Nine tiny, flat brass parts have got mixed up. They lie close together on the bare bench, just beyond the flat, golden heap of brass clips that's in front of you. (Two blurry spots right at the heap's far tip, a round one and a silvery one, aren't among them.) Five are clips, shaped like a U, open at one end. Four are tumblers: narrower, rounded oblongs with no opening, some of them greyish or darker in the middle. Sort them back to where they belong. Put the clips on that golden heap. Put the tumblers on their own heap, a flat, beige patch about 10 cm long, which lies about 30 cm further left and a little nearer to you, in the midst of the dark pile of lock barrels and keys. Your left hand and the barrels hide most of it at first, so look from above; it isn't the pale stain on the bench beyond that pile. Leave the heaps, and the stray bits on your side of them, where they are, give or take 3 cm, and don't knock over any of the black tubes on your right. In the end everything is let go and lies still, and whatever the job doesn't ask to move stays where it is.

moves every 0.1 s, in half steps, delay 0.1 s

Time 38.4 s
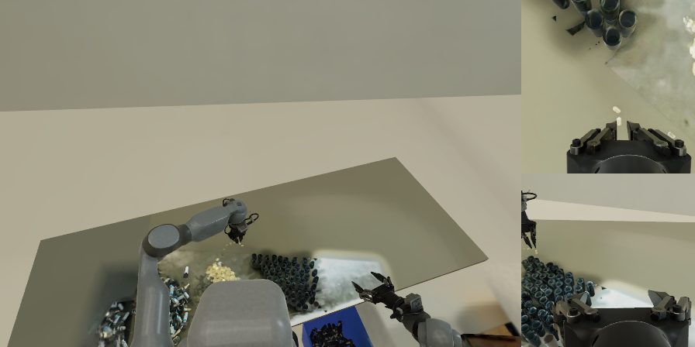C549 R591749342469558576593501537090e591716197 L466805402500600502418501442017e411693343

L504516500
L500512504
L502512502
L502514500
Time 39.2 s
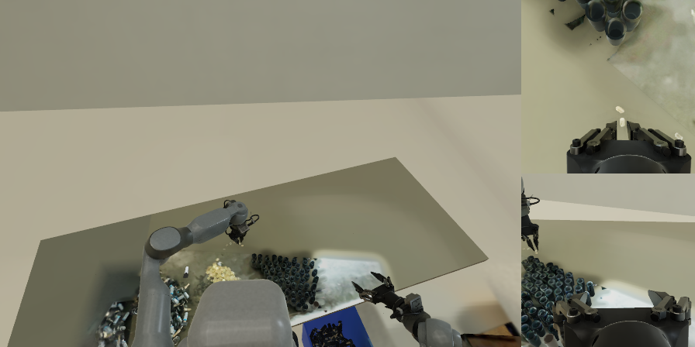C549 R591749342469558576593501537090e591716197 L466809403500600501419501442017e411699343

L500504498
L500504496
L500504496
hold
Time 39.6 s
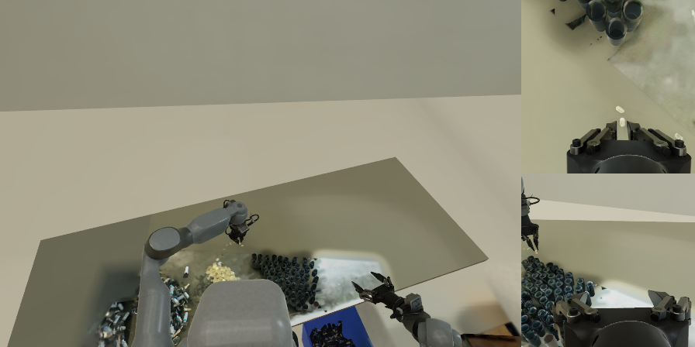C549 R591749342469558576593501537090e591716197 L466809403500600501419501442017e411699343

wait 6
L500506496500500500495
L500508496500500500495
L502506496498502500494
L502506496498502500495
L502506496500500500495
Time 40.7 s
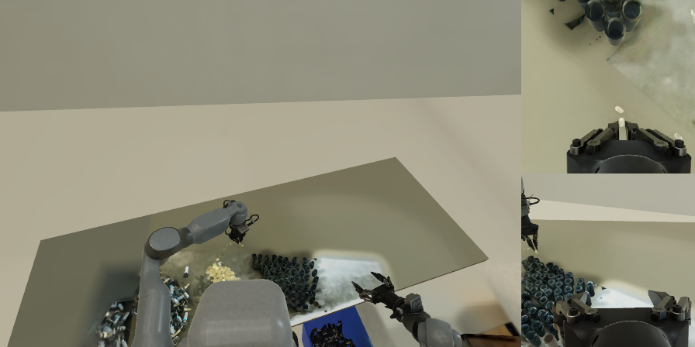C549 R591749342469558576593501537090e591716197 L466809403500600501419501442010e411699343

L502506496500500500495
L502504496500500500495
L502504496500500500495
L502484496
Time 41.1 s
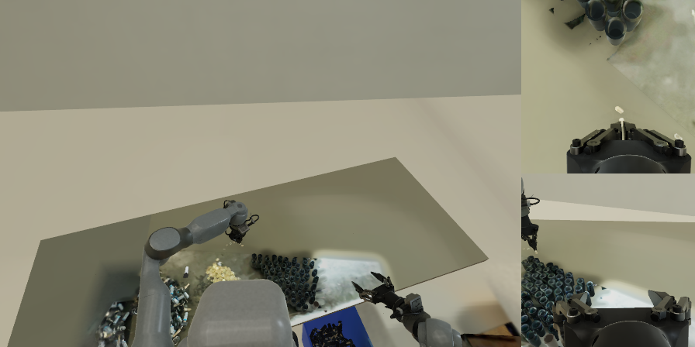C549 R591749342469558576593501537090e591716197 L466809403500600502419501441006e411699343

L502466496
L502470500500502498507
L499480508
L500492504
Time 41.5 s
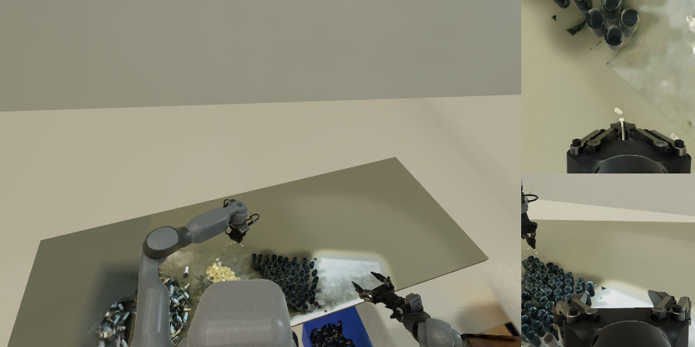C549 R591749342469558576593501537090e591716197 L467806402500600501419501442006e410697343

L500492504
L500492504
L500492504
L502494504
L500496504
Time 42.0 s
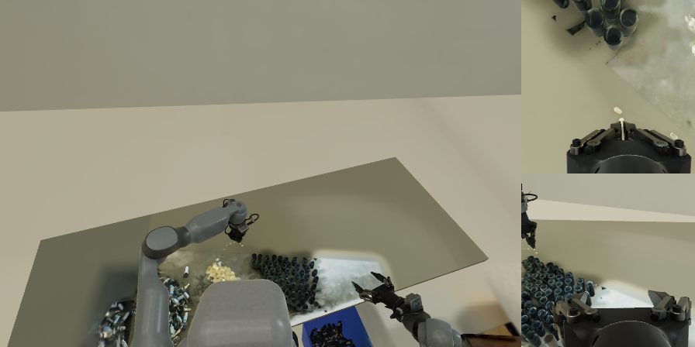C549 R591749342469558576593501537090e591716197 L467806402501600501419501442006e409697343

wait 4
L483496492500498502500
L463492484
L446490477500496500500
L442490472500494500500
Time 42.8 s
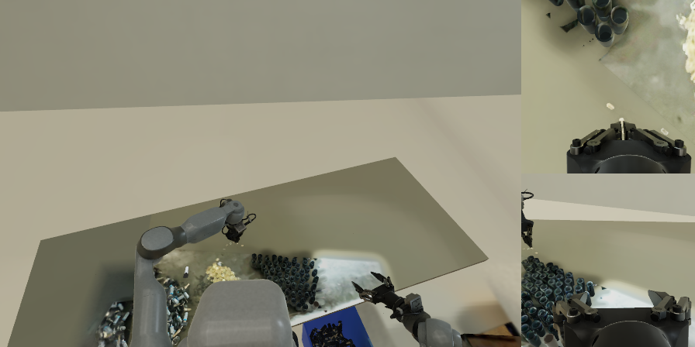C549 R591749342469558576593501537090e591716197 L460804400500600501420501440006e403695341

L442490472500494500500
L445490470
L441490470500496500500
L443490470498494500500
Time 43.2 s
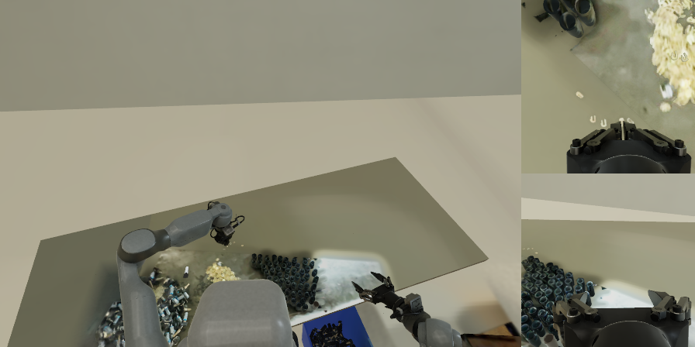C549 R591749342469558576593501537090e591716197 L448801394500600501422501437006e391692336

L443490470500494500500
L443490470
L443492468500496500500
L445492468500494500500
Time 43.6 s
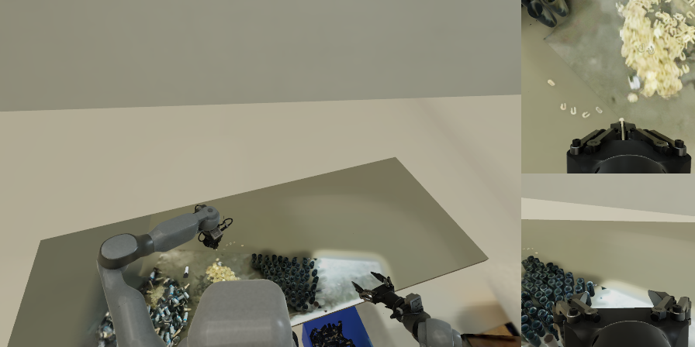C549 R591749342469558576593501537090e591716197 L436799388500600501425501434006e381689330

L443494468500494500500
L445494468500496500500
L443494468500496500500e460482462
L445492468500494500500e460482460
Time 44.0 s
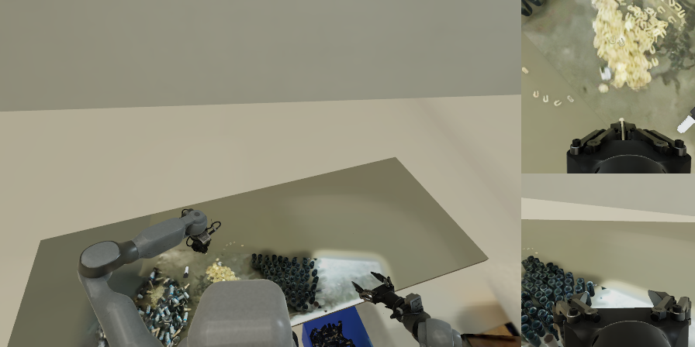C549 R591749342469558576593501537090e591716197 L424797382500600501428501431006e371687322

L443492466500494500500
L443494464500494500500
L443496462
L445496463498496500500
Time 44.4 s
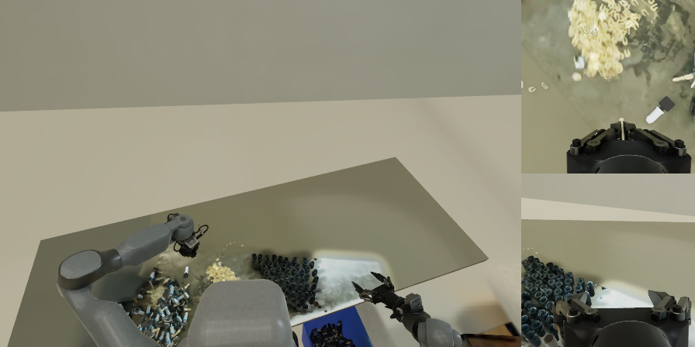C549 R591749342469558576593501537090e591716197 L412796376500600502431501428006e362685312

L445496463498494500500
L445496463500494500500
L448496459500494500500
L448498457
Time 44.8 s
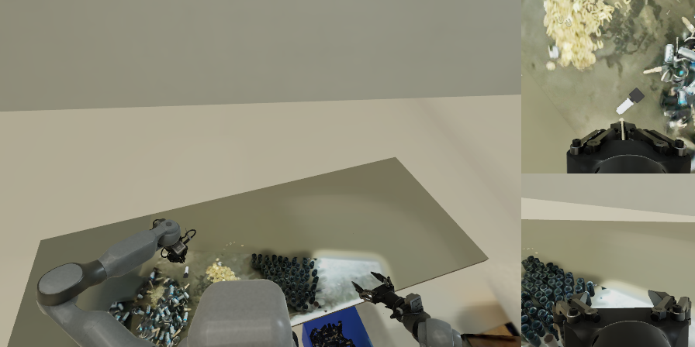C549 R591749342469558576593501537090e591716197 L400795369500600501434501425006e355685301

L448498457500496500500
L450498457498494500500
L452500455498494500500e476502441
L452500455500494500500
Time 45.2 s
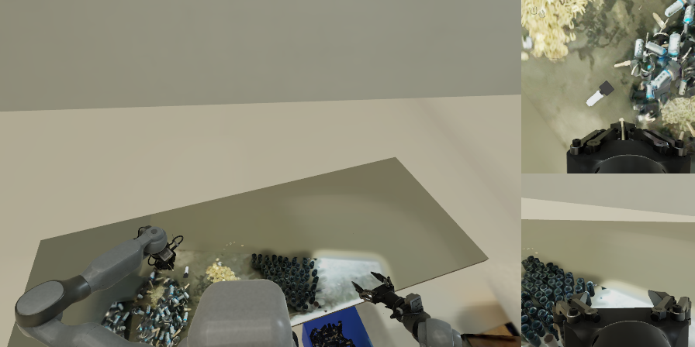C549 R591749342469558576593501537090e591716197 L389794360500600501437501422006e348687289

L455502451
L457504448500494500500
L461508446500494500500
L465510446500494500500
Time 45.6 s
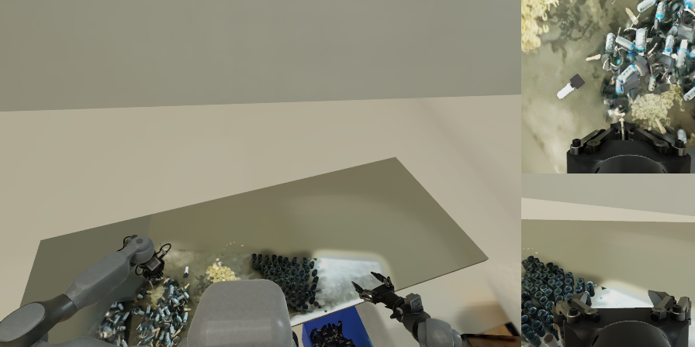C549 R591749342469558576593501537090e591716197 L380795350500600502440501420006e344691276

L470520453
L480528462498496498500
L487526471
L492526481
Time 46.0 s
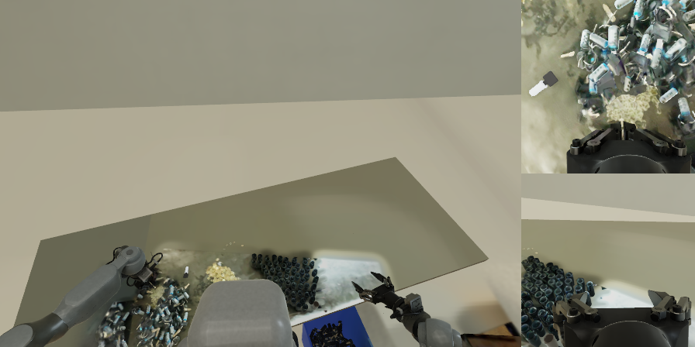C549 R591749342469558576593501537090e591716197 L375798343500600501443501418006e342695267

L497528490500498500500
L499528492
L499522492
L499516494
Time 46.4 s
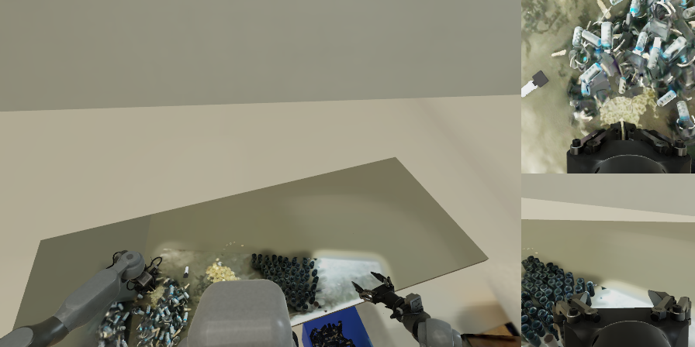C549 R591749342469558576593501537090e591716197 L374803341500600501444501417006e342696266

L500516496e501490510
L500518498e503488512
L498516498
L500514500
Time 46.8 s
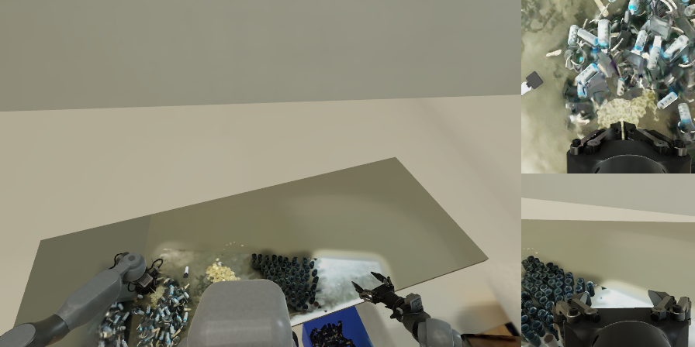C549 R591749342469558576593501537090e591716197 L374806341500600501443501418006e342695267

L500510498
L500506498
L500504498
L500504496
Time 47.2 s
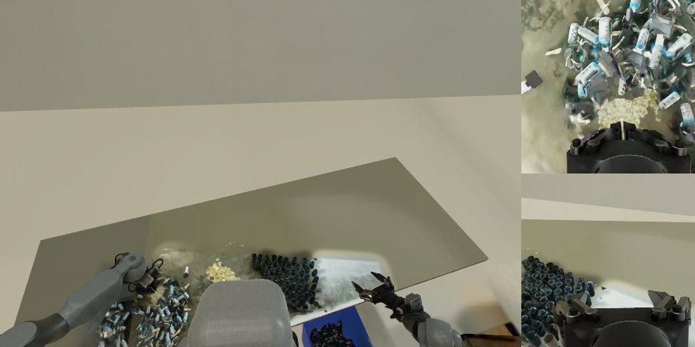C549 R591749342469558576593501537090e591716197 L374807341500600501444501417006e342695267

L500504496
L500502498
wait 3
L500494498500498500514
L500486498500498500511
L502466502500498500508
L503450508
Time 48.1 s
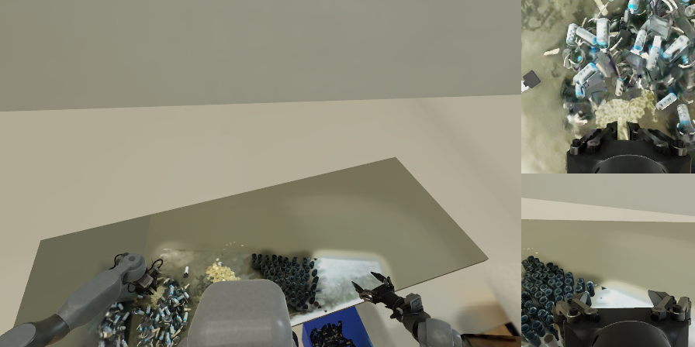C549 R591749342469558576593501537090e591716197 L373805340500600500445500417016e342694267

L514446525502496500500
L522450538502494500500
L529464553502494500500
L531478557500494500500
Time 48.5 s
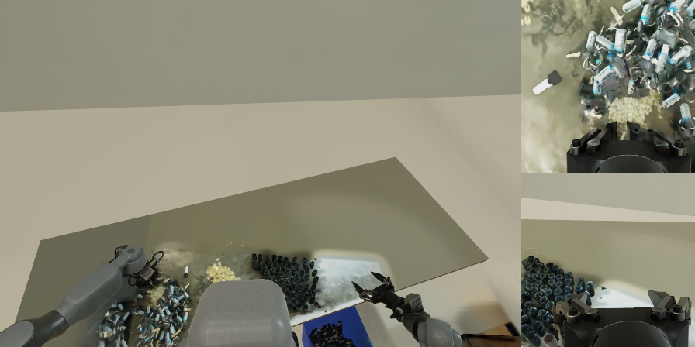C549 R591749342469558576593501537090e591716197 L378795347500600501448501414016e343691272

L535490558500494500500
L535494556500494500500
L539498552500494502500
L541500552502492502500e533470572
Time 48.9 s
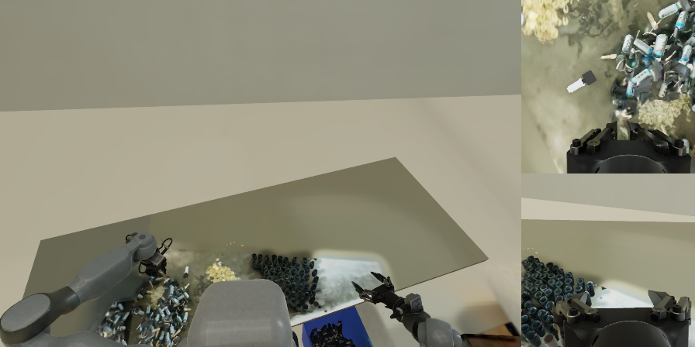C549 R591749342469558576593501537090e591716197 L386794358500600501452501412016e348685287

L545502549500494500500
L542502546500494500500
L548504547500494500500
L550504543500494500500
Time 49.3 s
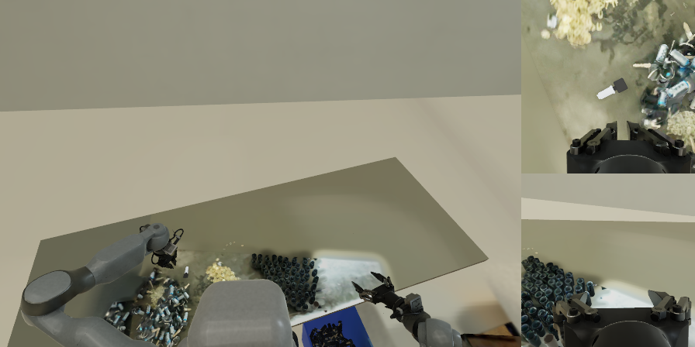C549 R591749342469558576593501537090e591716197 L396795367500600501457501410016e355681300

L554506539500494500500
L555506537500492500500
L557506538500494500500
L557506536502494500500
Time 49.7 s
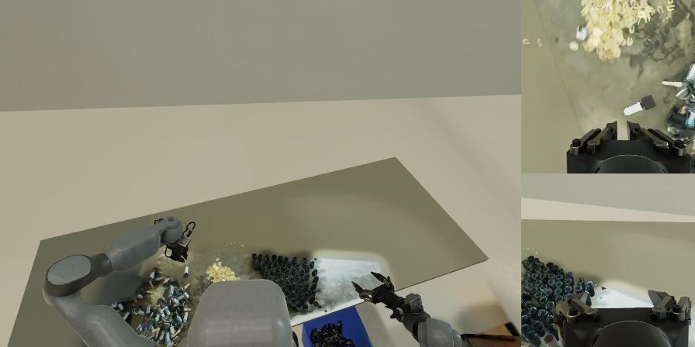C549 R591749342469558576593501537090e591716197 L406796374500600500461500408016e362681310

L559508534502494500500
L559508532500494500500
L561508532500492500500
L559506532500492500500
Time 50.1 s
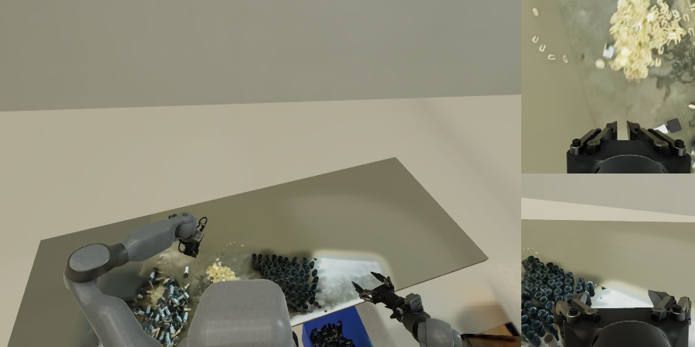C549 R591749342469558576593501537090e591716197 L419798381499600501466501406016e371683321

L561506532500494500500
L561506532500494500500
L561508530500494498500
L560508528500494498500
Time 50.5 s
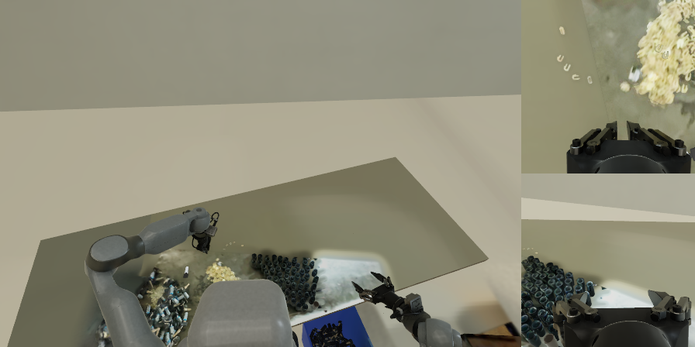C549 R591749342469558576593501537090e591716197 L432800387500600501470501404016e381685329

L560510528500492500500
L556510526500494500500
L536508518e538498520
L525510514500496500500e533496515
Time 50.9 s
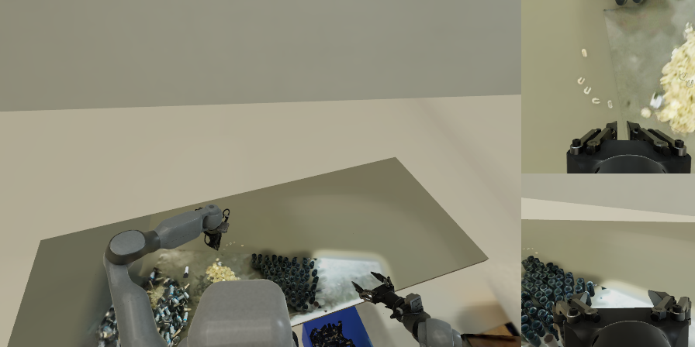C549 R591749342469558576593501537090e591716197 L443802391500600500474500403016e390688335

L521512516
L523512514
L516510506
L510510503
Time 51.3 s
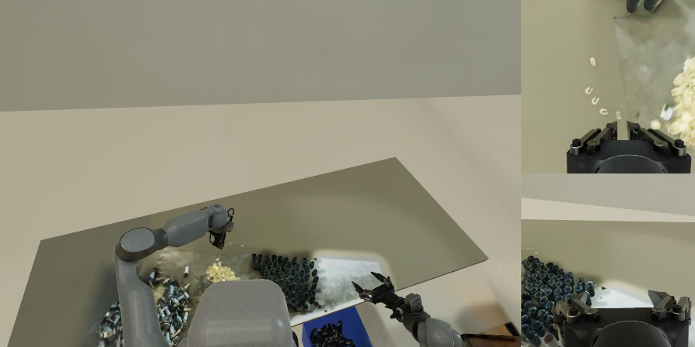C549 R591749342469558576593501537090e591716197 L446804393499600501475500403016e394689337

L506512503
L506514501
L506512503e512496505
L504514502e512496505
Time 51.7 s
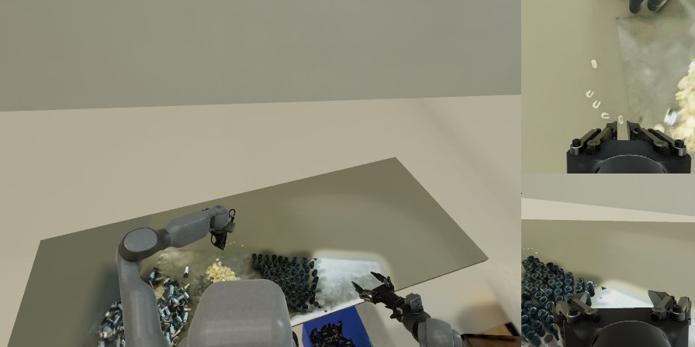C549 R591749342469558576593501537090e591716197 L448808393500600500476500403016e396690338

L498512504
L500506504
L502504500
hold
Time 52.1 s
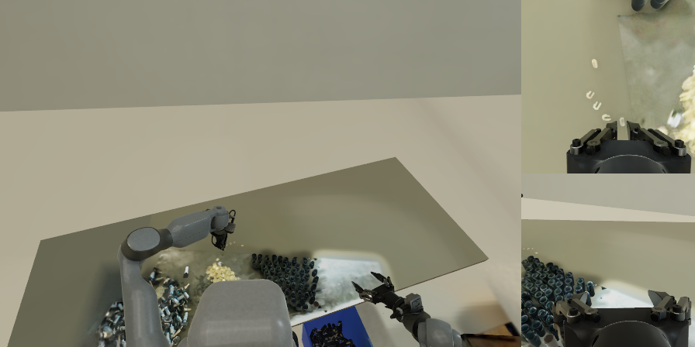C549 R591749342469558576593501537090e591716197 L447809394499600501476501403016e397690339

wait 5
L502504496500498500495
L503506494500498500495
L502504496500500500494
L502504496500500500495
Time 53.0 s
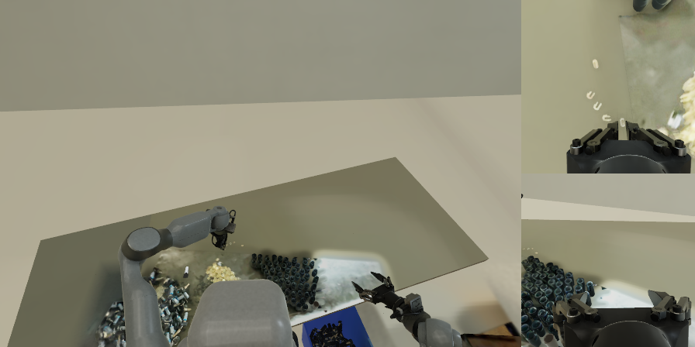C549 R591749342469558576593501537090e591716197 L447809394499600501477501403013e397690339

L502504496500500500495
L500504496500500500495
L500502498500500500495
L500502498500500500495
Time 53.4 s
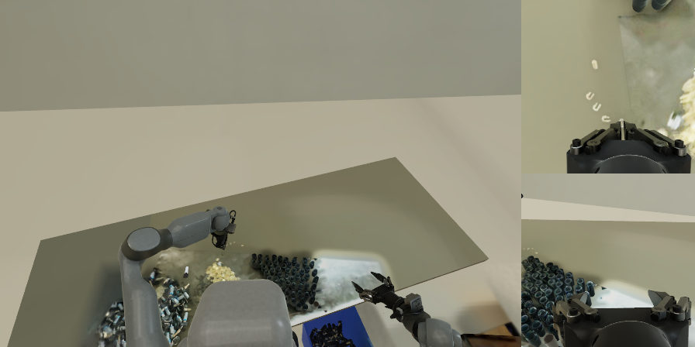C549 R591749342469558576593501537090e591716197 L448809394499600501477501403007e397690339

L500484498500500500495
L500464498500500500507
L500468500
L499482506
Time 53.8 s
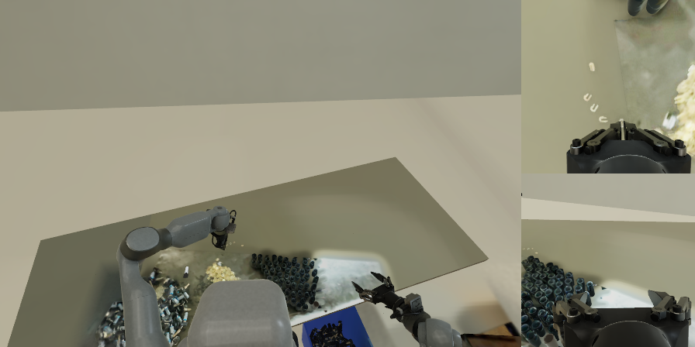C549 R591749342469558576593501537090e591716197 L448807393499600501476501403007e397689338

L498494502
L498494502
L498494502
L498496502
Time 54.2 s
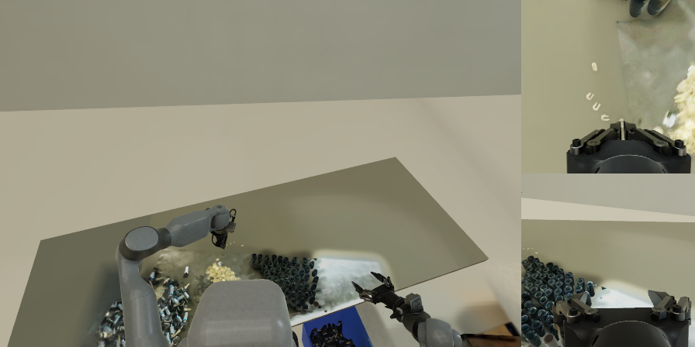C549 R591749342469558576593501537090e591716197 L448805393499600501476501403007e396688338

hold
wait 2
L483494492
L465490485
L448486477
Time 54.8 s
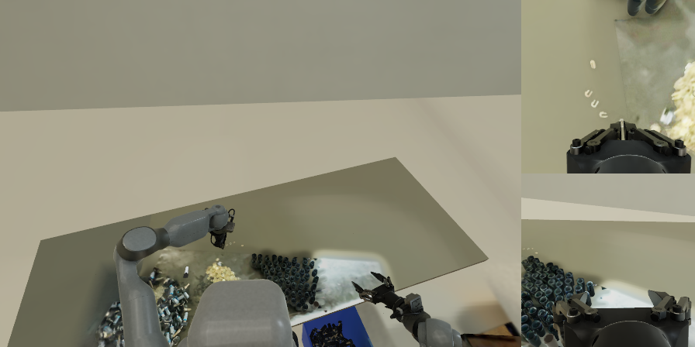C549 R591749342469558576593501537090e591716197 L446804392499600501477501403007e394687337

L442486472500502500500
L439486470
L441486470e457468466
L441486470500504500500e459466466
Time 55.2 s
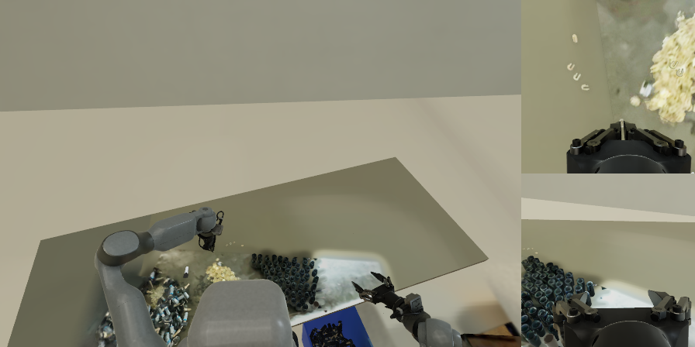C549 R591749342469558576593501537090e591716197 L432801386500600501477501403007e383682330

L439486468
L437488468
L441490466
L441490466
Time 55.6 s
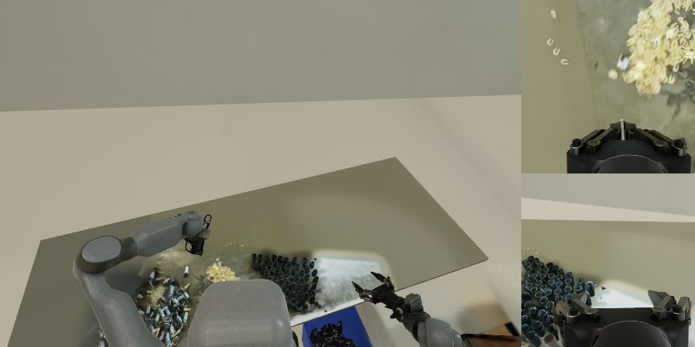C549 R591749342469558576593501537090e591716197 L421798380500600501475501403007e375678323

L441490464
L443490462
L444490460
L444492458
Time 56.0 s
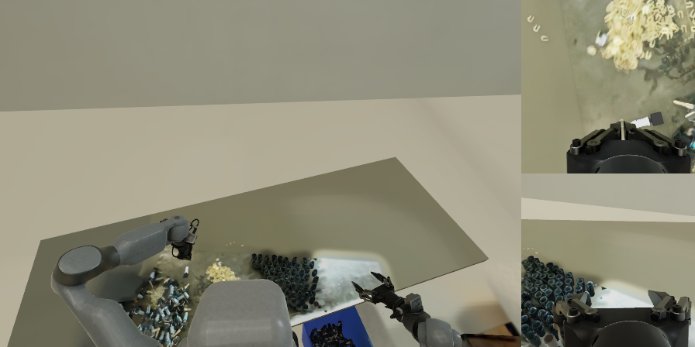C549 R591749342469558576593501537090e591716197 L407796372500600501475501403007e365675312

L444494456500502500500
L448494455
L450494453
L453496449
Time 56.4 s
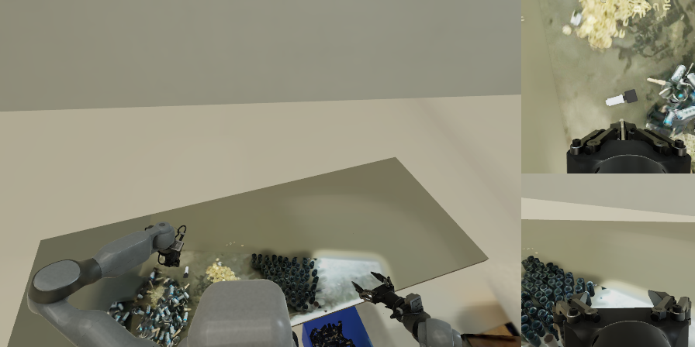C549 R591749342469558576593501537090e591716197 L396794364500600501475501403007e356675299

L453498447
L457500446500502500500
L459502444
L464508440
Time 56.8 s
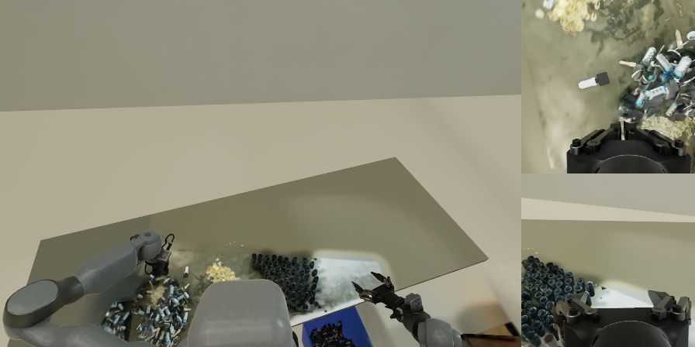C549 R591749342469558576593501537090e591716197 L386794353499600501474501403007e349678286

L466510440
L473520447498502498500
L480526460
L485526468
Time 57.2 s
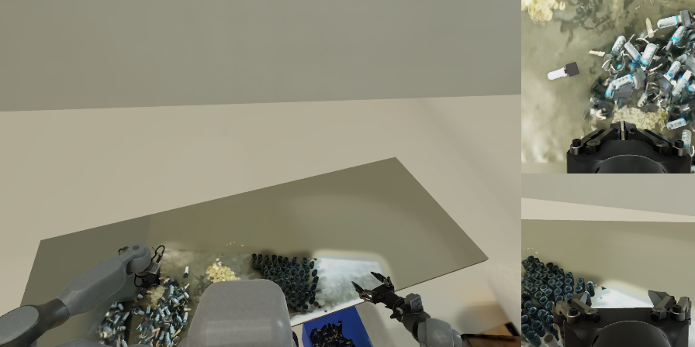C549 R591749342469558576593501537090e591716197 L380798342500600501473501404007e345683274

L492526481
L497526492
L496524496
L496520496
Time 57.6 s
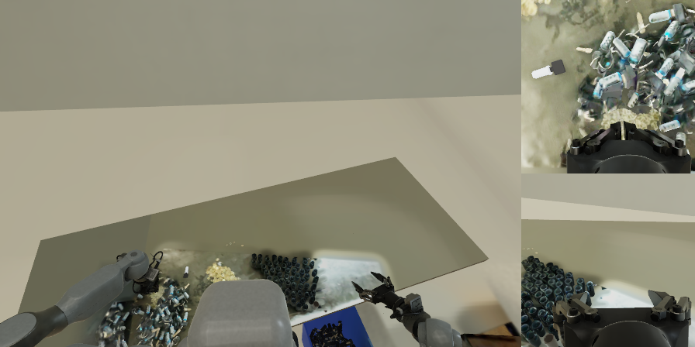C549 R591749342469558576593501537090e591716197 L379802340500600501474501404007e344686271

L496516498
L496516498
L496516498
L498518498
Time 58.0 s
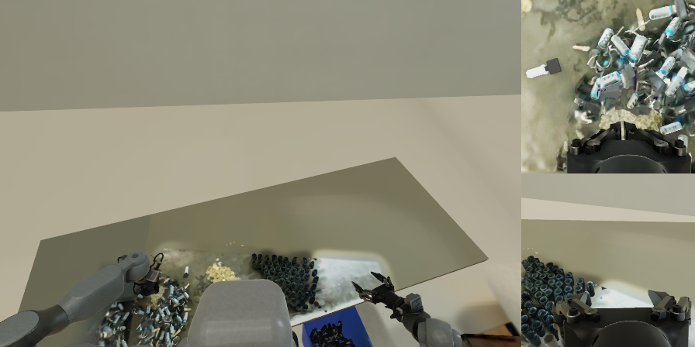C549 R591749342469558576593501537090e591716197 L379805340500600501474501404007e344686273

L498516500
L498510500
hold
hold
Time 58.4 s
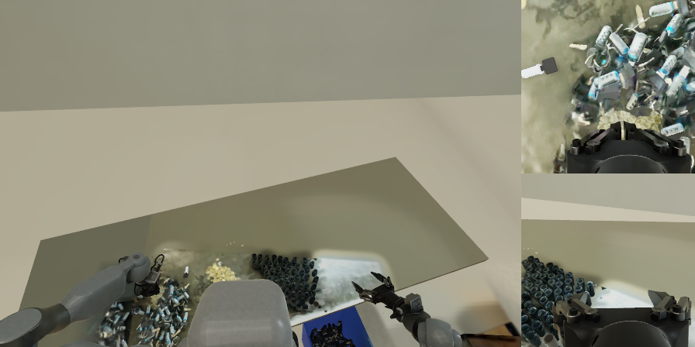C549 R591749342469558576593501537090e591716197 L378807339500600501473501404007e344686274

hold
L500494500502502500516
L500486500502502500516
L502468500500500500512
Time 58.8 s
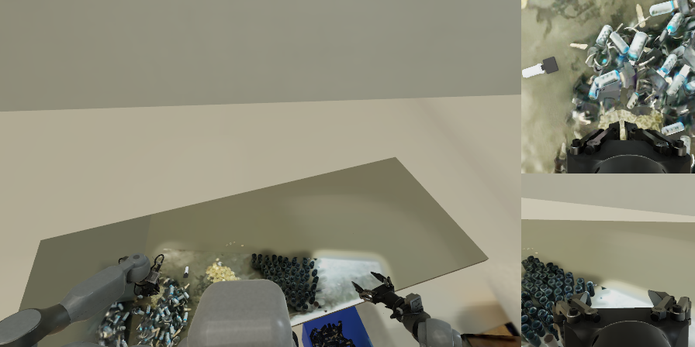C549 R591749342469558576593501537090e591716197 L378806339500600501473501404019e344686273

L502452504
L512450523
L522452540
L525466553
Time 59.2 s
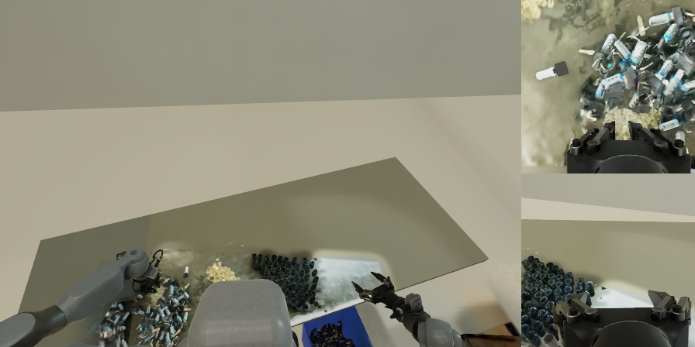C549 R591749342469558576593501537090e591716197 L381796343500600501473501404021e345683275

L527484557500502502500
L531494557
L534496560
L537500558
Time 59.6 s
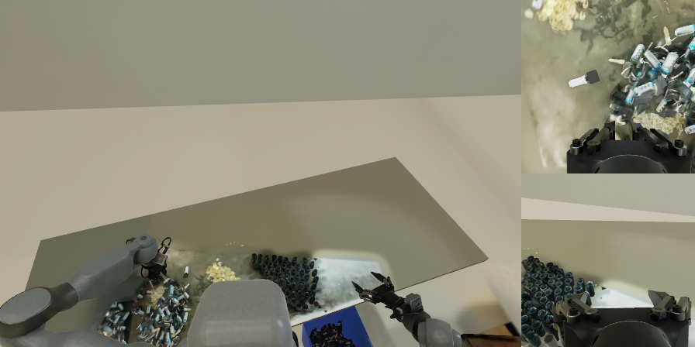C549 R591749342469558576593501537090e591716197 L388794355500600501472501404021e351677288

L539502556
L541506552
L545506551500502500500
L547506549
